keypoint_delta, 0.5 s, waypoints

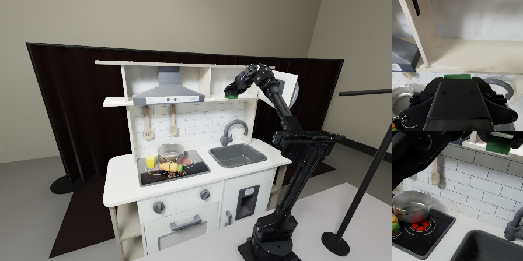R 143 99 660, -36 54 76, 91 1 42, 39. Camera 396, 1 37 93, 100 -3 0

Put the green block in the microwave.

R504498559549502529537501500
